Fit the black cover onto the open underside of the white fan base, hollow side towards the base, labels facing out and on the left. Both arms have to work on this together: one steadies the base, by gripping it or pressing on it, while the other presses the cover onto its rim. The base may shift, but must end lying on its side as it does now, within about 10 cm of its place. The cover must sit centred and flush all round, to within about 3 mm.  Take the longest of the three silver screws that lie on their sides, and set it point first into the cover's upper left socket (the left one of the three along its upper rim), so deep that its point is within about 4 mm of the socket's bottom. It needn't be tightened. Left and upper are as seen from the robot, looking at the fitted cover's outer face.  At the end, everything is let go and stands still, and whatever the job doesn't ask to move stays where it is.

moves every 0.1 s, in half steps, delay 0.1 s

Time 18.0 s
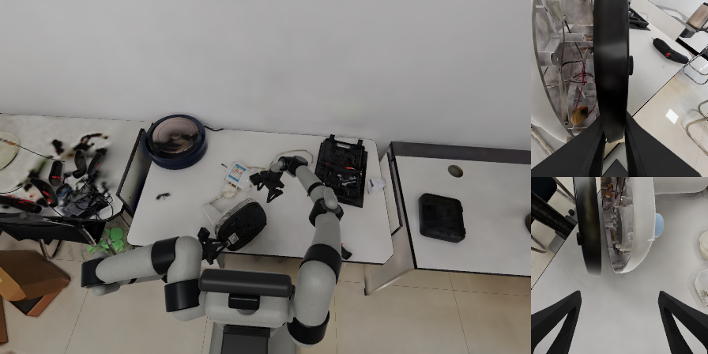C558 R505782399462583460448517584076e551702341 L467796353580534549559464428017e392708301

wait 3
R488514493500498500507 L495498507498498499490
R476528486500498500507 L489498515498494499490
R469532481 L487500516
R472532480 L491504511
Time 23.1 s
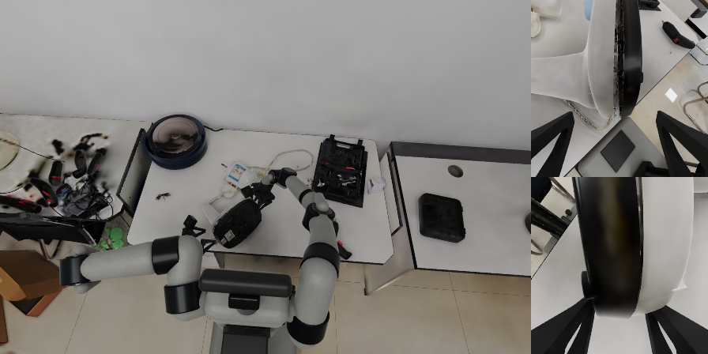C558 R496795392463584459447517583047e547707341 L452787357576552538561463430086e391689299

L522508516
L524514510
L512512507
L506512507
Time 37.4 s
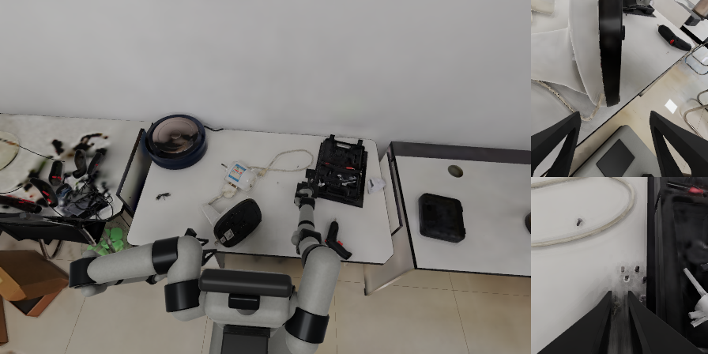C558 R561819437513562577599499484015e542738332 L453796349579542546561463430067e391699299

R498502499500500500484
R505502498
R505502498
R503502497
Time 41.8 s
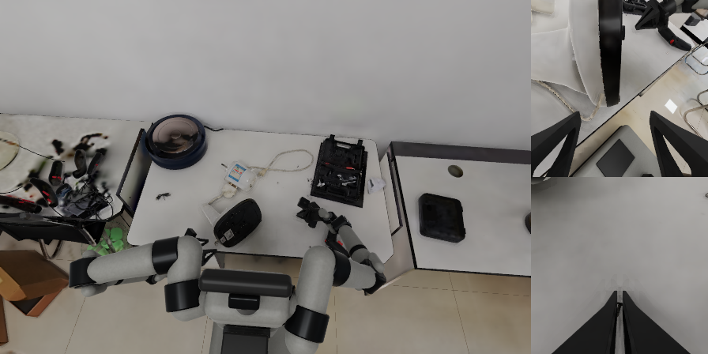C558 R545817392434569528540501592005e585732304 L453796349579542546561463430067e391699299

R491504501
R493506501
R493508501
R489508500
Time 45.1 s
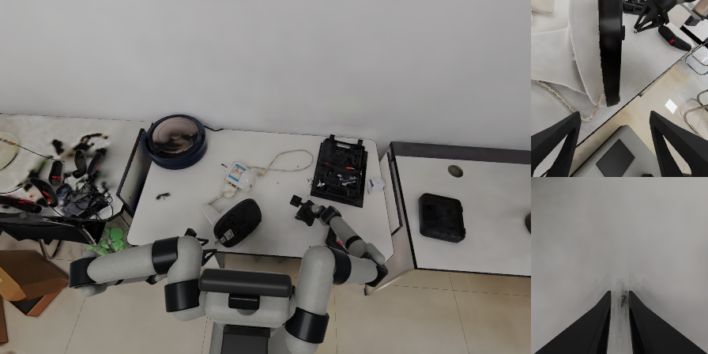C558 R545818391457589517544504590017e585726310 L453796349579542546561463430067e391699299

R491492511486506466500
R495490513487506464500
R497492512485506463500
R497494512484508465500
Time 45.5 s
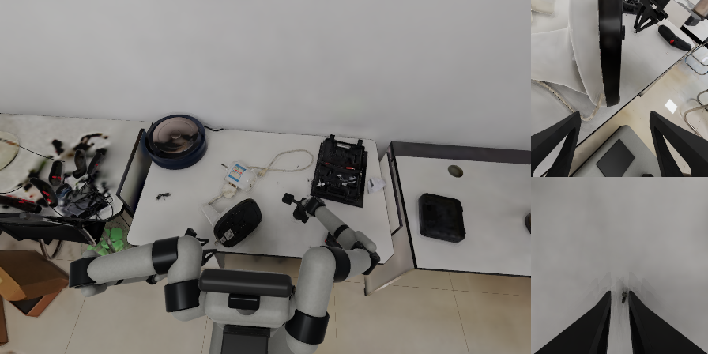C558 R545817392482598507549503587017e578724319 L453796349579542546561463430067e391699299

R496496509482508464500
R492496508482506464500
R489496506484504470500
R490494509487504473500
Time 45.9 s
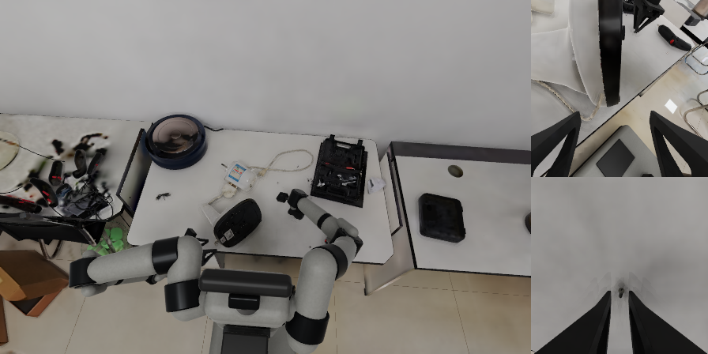C558 R545818392506600494554501584017e567722328 L453796349579542546561463430067e391699299

R495500507494504484500
R496506505498502495500
R499506502
R507506503
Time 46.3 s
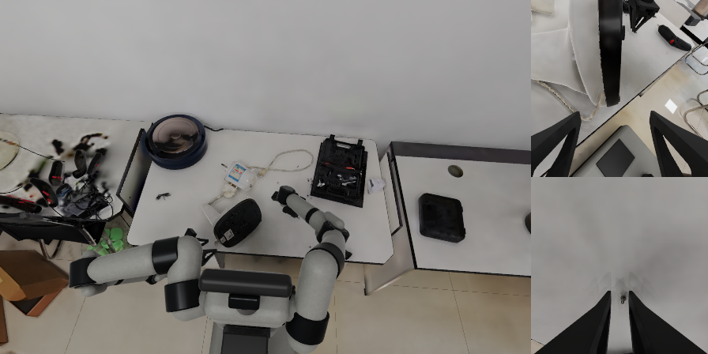C558 R543818393513599491555500584017e559722332 L453796349579542546561463430067e391699299

R506508502
R507508499
R500508500
R499508502
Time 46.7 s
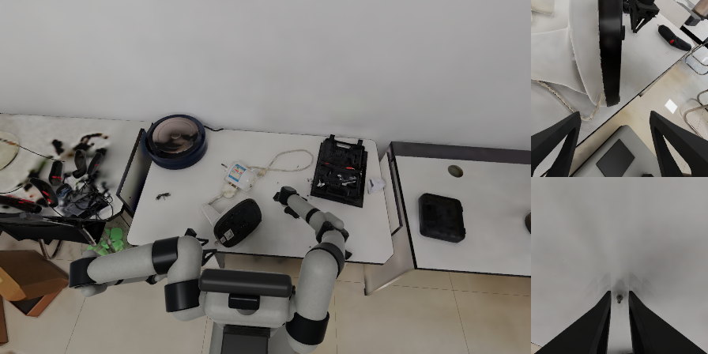C558 R544820393513599491555500583017e559722332 L453796349579542546561463430067e391699299

R501504503
hold
hold
hold
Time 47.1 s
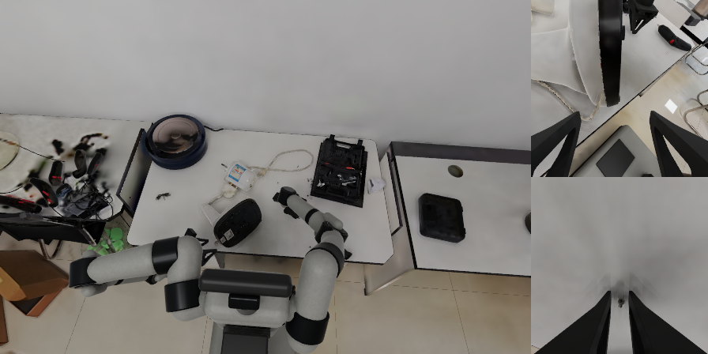C558 R544820392513599491555501583017e559723332 L453796349579542546561463430067e391699299

hold
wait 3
R502498501501506498500
R504496500500512500500
R504500500500514500500
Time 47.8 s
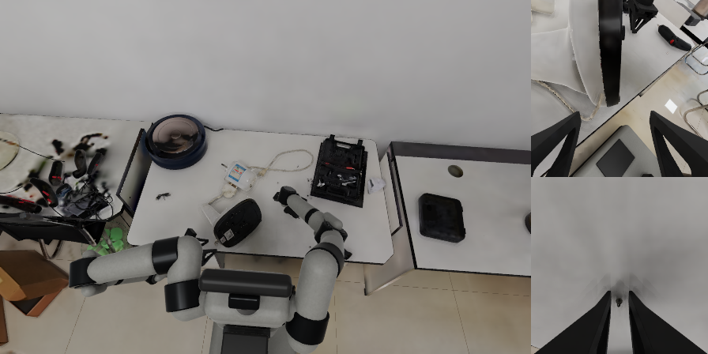C558 R545819393513599491558500581017e558723333 L453796349579542546561463430067e391699299

R504504495498514499500
R499508491497510501500
R494508493
R498506495499502502483
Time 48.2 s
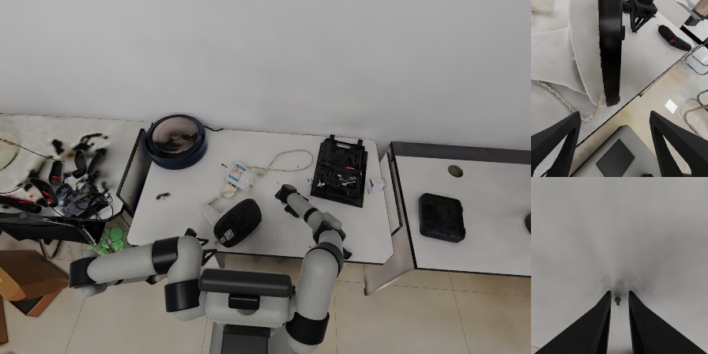C558 R546820393513599490563499578017e557724333 L453796349579542546561463430067e391699299

R498504495498500499483
R497502497498500499495
R497502497
R498502495
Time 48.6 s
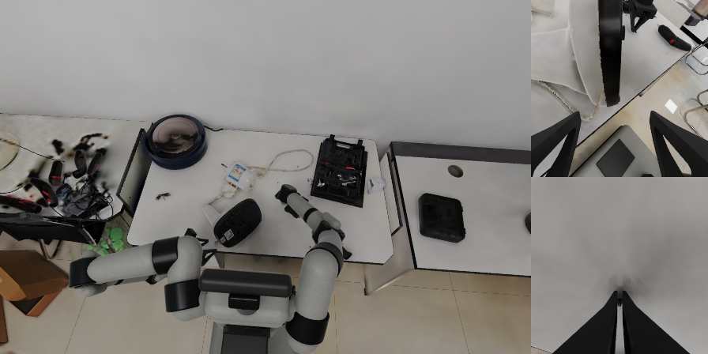C558 R546820393513599490563499578004e558723333 L453796349579542546561463430067e391699299

R498502495
R500502496
R497502497
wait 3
R492470488499492502496
R485438479498482504496
R481424479500472504496
R499424482504472502496
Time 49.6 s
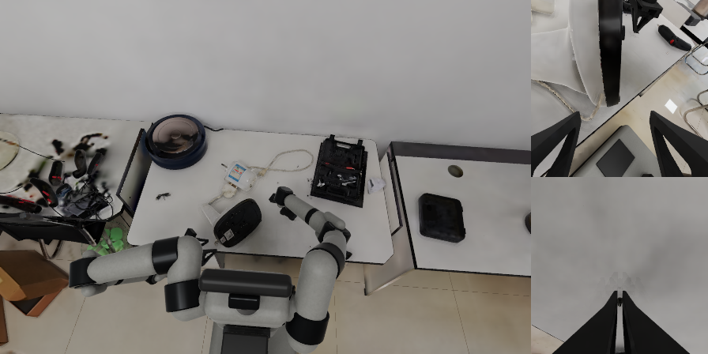C558 R539812389511599490552503585004e563719331 L453796349579542546561463430067e391699299

R491438468500466500496
R480446464499464502496
R476446468500462504496
R476444475500462504496
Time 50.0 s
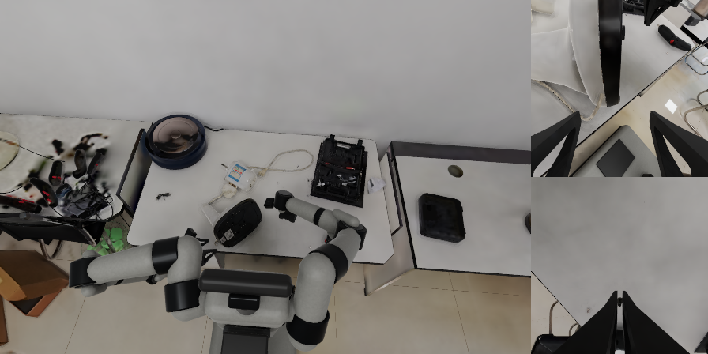C558 R534802380511599492528505596004e571709329 L453796349579542546561463430067e391699299

R478446476501462503496
R476450475501462503496
R474450478500460504496
R477452482503460503496
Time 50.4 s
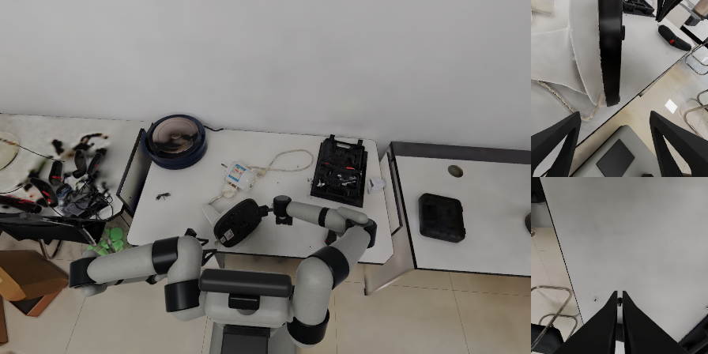C558 R527794372509599492501508600004e575699328 L453796349579542546561463430067e391699299

R476454484504462502496
R473458482501460503496
R469458485501460503496
R471458486503460503496
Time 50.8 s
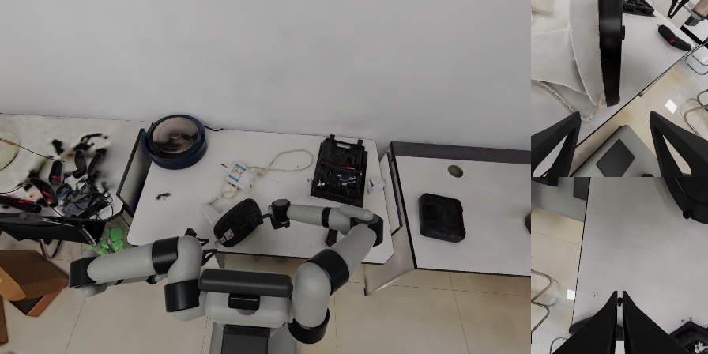C558 R521787366508599493473509596004e576691326 L453796349579542546561463430067e391699299

R469462487503460503496
R471466486503460503496
R470468490503460503496
R468470489501460503496
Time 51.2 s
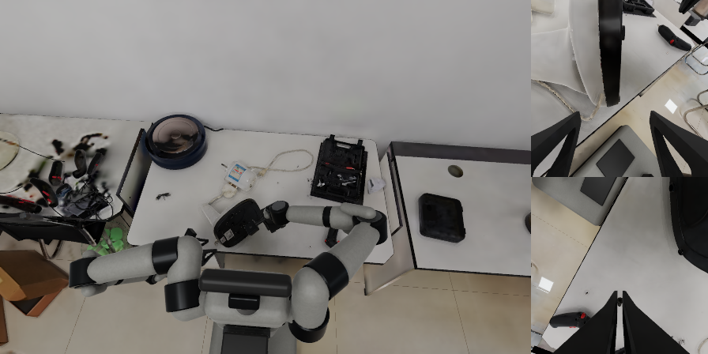C558 R513780360506600494444508583004e576684325 L453796349579542546561463430067e391699299

R468472489501460503496
R466474488501460503496
R465476490503458503496
R464478494503458503496
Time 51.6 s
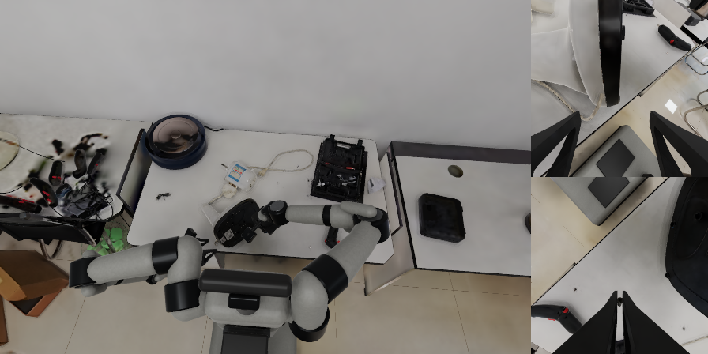C558 R508777357505600494426507567004e575681325 L453796349579542546561463430067e391699299

R460482492501458503496
R461484495501458503496
R462484497503458503496e489506511
R464484504503460503496e488506512
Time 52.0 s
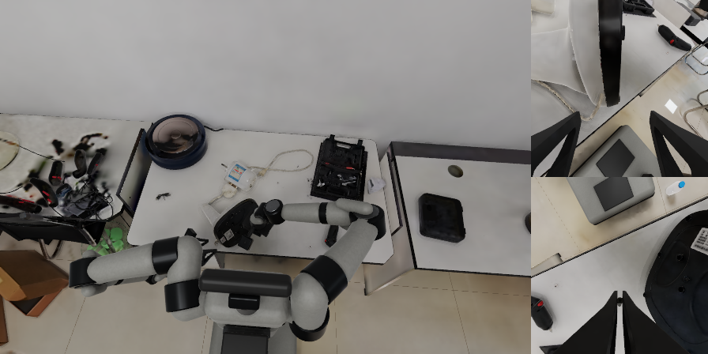C558 R500774354504600494410506543004e572680327 L453796349579542546561463430067e391699299

R461490501502460505496
R460494498500460504496
R460494503500460504496
R458496507503460503496
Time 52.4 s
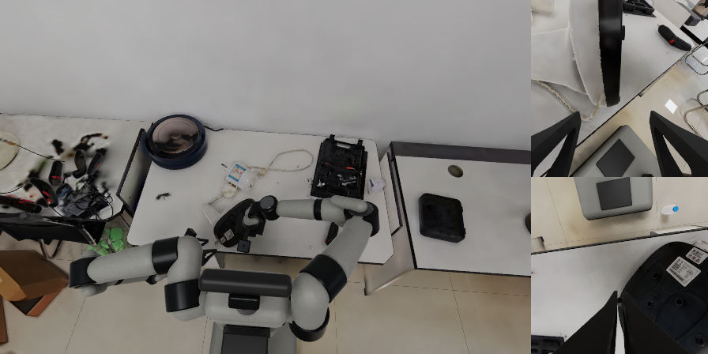C558 R492773352501600492401502516004e568682330 L453796349579542546561463430067e391699299

R459500505503460503496
R457500504503458503496
R458502508502460505496
R455504509500460504496
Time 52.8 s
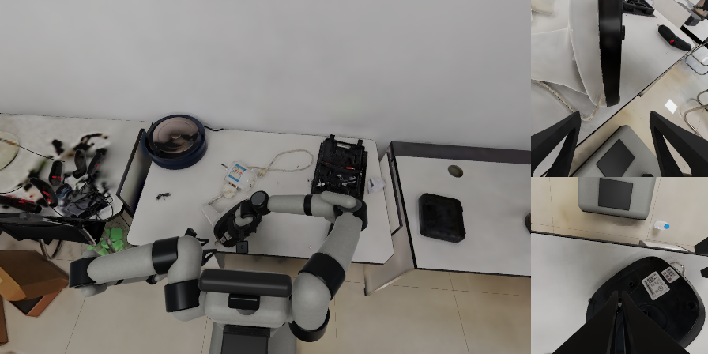C558 R484774351501600492401500488004e562685335 L453796349579542546561463430067e391699299

R455506509500460504496
R452506511502458505496
R450510510501458507496
R454512511501462507496
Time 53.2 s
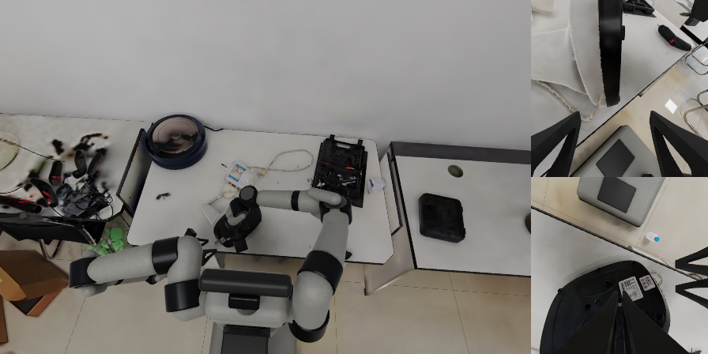C558 R476776352501600490408497460004e553689339 L453796349579542546561463430067e391699299

R468506509500476504496
R475506509501482503496
R475506513503482503496
R475508513503482503496
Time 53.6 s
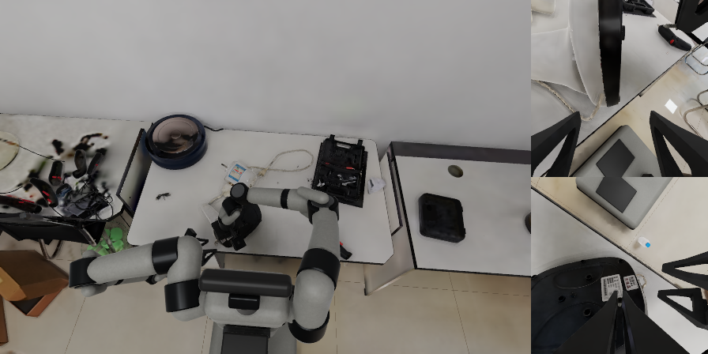C558 R471779353500599490416495446004e546693341 L453796349579542546561463430067e391699299

R481502509501488503496
R485502511502492501496
R488504512502494501496
R488504512503494503496
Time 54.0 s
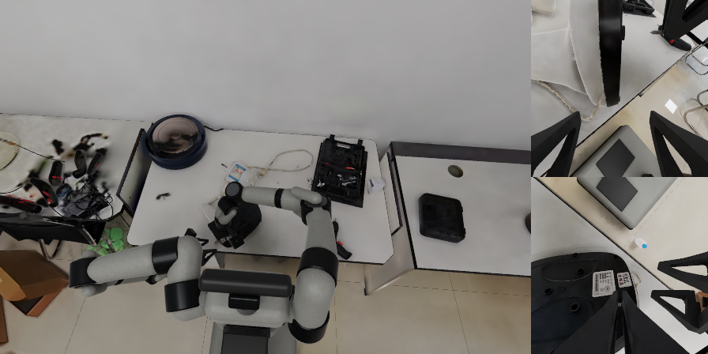C558 R468780353501599489420494441004e542695342 L453796349579542546561463430067e391699299

R490502513
R490502513502496501496
R490502513
R491502511502496501496
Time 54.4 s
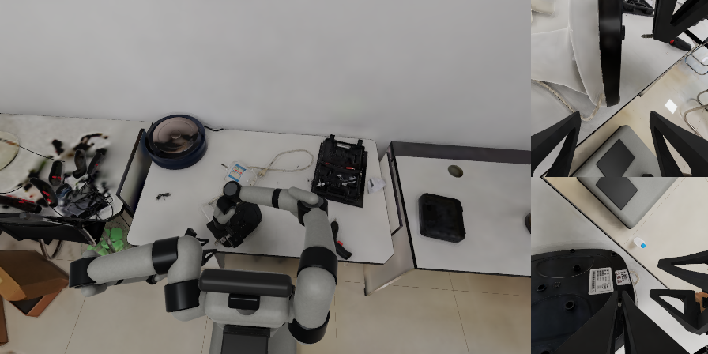C558 R467781354500599489421493439004e540697342 L453796349579542546561463430067e391699299

R494500508
R499498508
R499496508
R499496508
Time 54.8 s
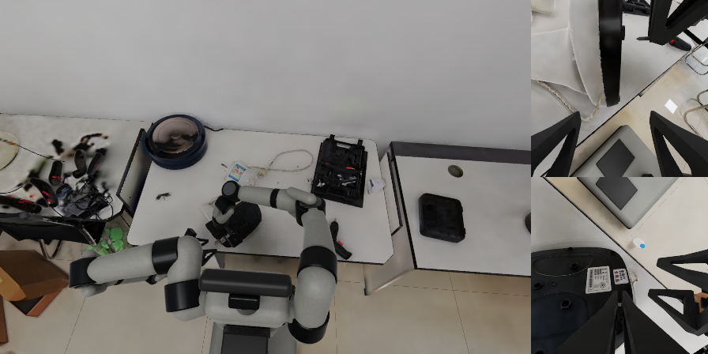C558 R466781355500599489422493438004e539697342 L453796349579542546561463430067e391699299

R499496508
R500498506
R498498504
hold
hold
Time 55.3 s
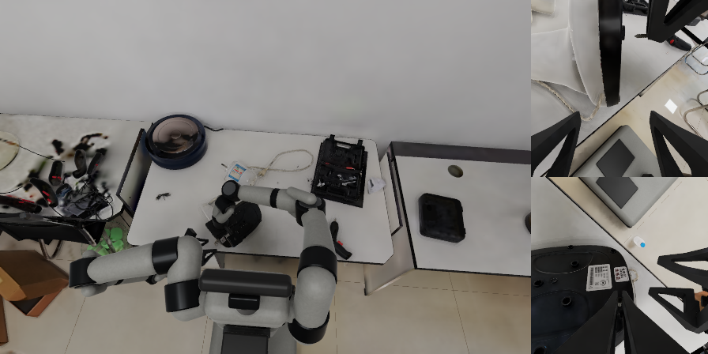C558 R466781355500599489422493438004e539697342 L453796349579542546561463430067e391699299

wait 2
R497500501
R493498501
R491496501
R493498501
R495500502
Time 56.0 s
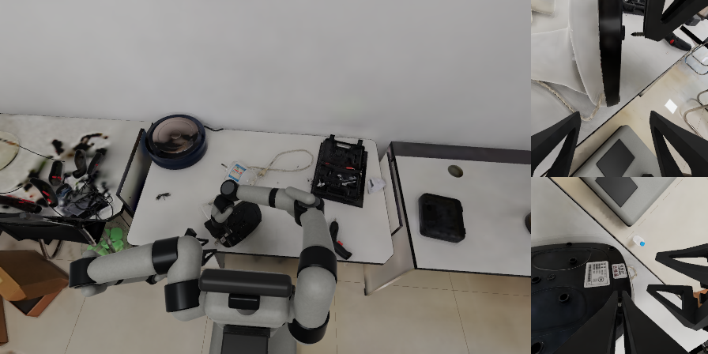C558 R465781356500599490422493438004e538697342 L453796349579542546561463430067e391699299

hold
hold
hold
hold
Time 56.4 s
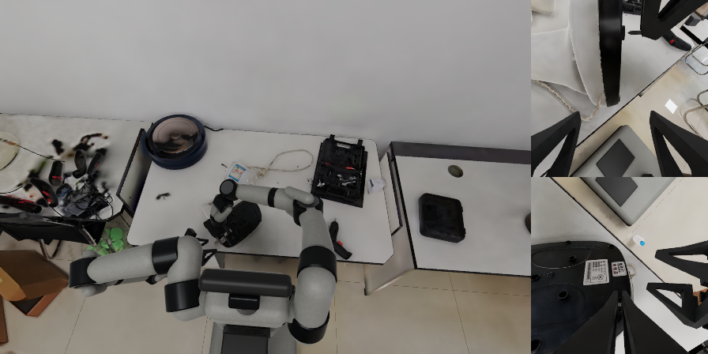C558 R464781356500599490422493438004e537697343 L453796349579542546561463430067e391699299

R497500501
R496502505
R493504506
R493506506
R493506506
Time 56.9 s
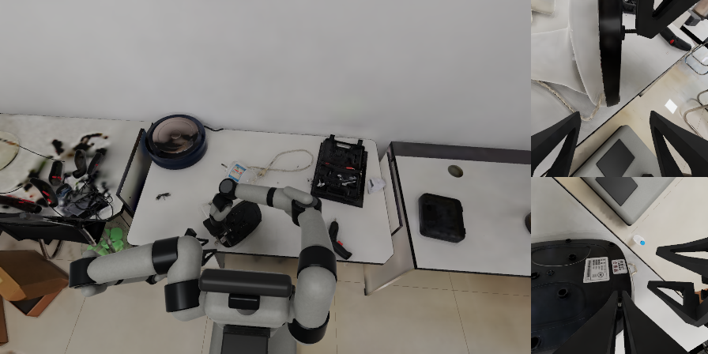C558 R463781357500599490422494438004e536697343 L453796349579542546561463430067e391699299

R493504506
R494502504
R494502504
R497502503
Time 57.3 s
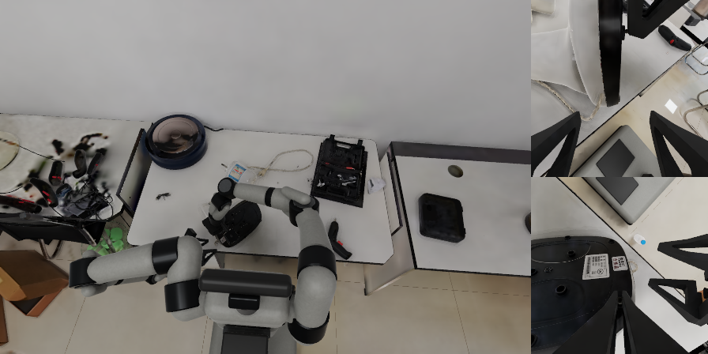C558 R463782358500599490422494438004e534698343 L453796349579542546561463430067e391699299

hold
hold
hold
R500504500
R500506500
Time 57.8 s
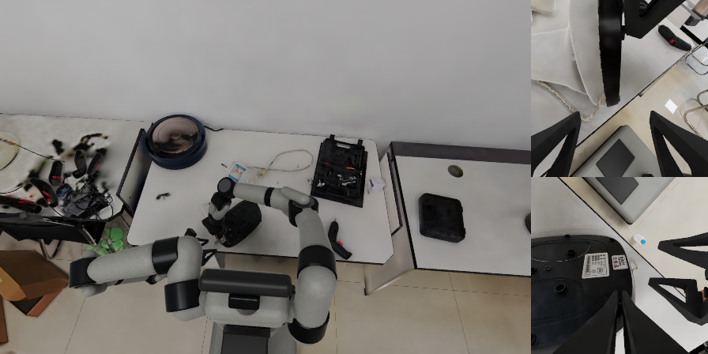C558 R462782358500599490422494438004e534698343 L453796349579542546561463430067e391699299

R501504498
hold
R504502502502500501514
R502502501502500501507
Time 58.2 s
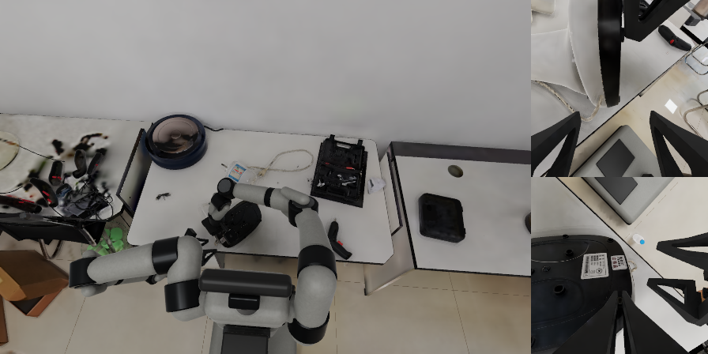C558 R462782358499599490422493437006e534699343 L453796349579542546561463430067e391699299

hold
hold
hold
hold
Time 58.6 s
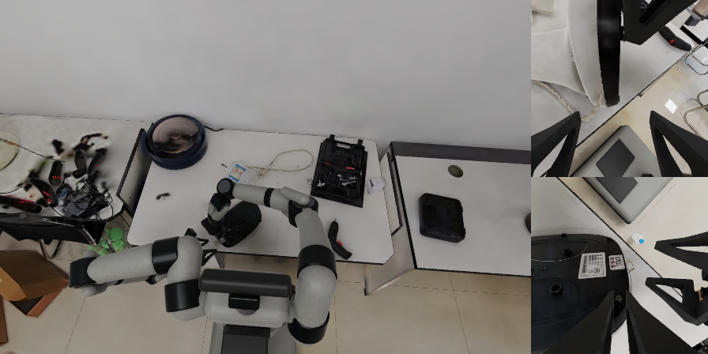C558 R461782358499600490422493437011e534699343 L453796349579542546561463430067e391699299

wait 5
R506496496
R513494490
R513500490498500499488
R509506493498500499488
R502508496
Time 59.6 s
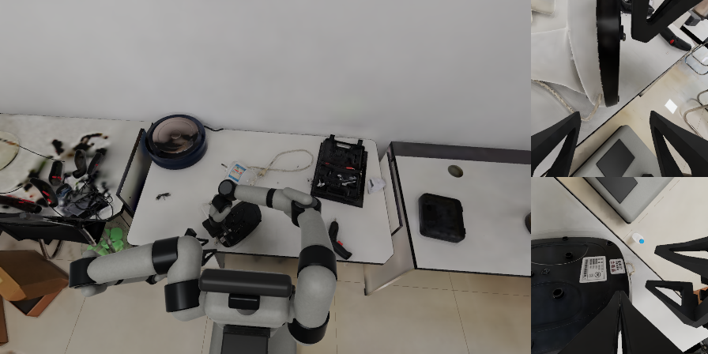C558 R463782357499600491423493437000e536699343 L453796349579542546561463430067e391699299

R499506502
R496504505
R495502507
R490498502
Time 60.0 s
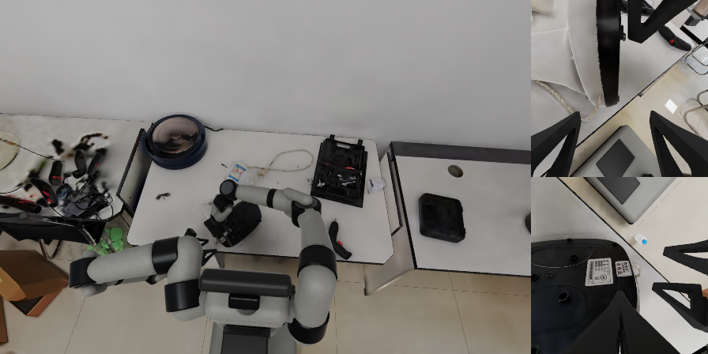C558 R464784358500600491422494438000e536699343 L453796349579542546561463430067e391699299

R489492500
R491492501
R493492501
R493490501
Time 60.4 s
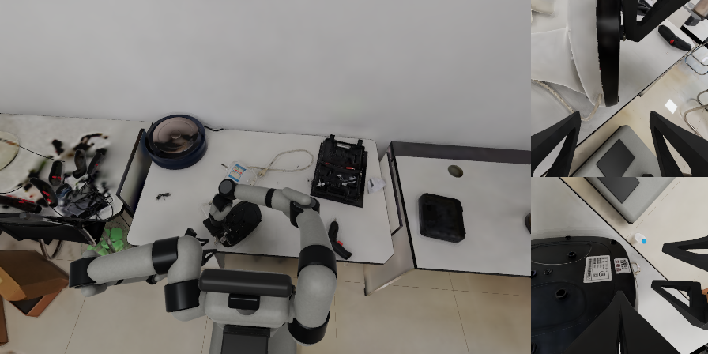C558 R463783359500600491422494438000e535699343 L453796349579542546561463430067e391699299

R493490501
R494490500
R494492498
R494492498
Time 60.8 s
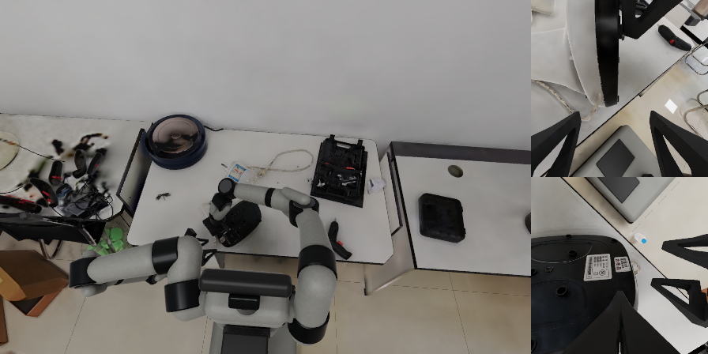C558 R463783359500600491422494438000e534699343 L453796349579542546561463430067e391699299

R494494498
R494494498
R496496498
hold
hold
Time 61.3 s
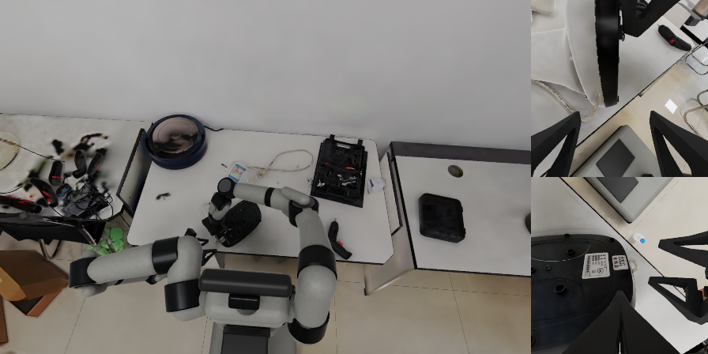C558 R462782359499600490422493438000e534698343 L453796349579542546561463430067e391699299

hold
R501490498
R502482496
R503478497
R503480497
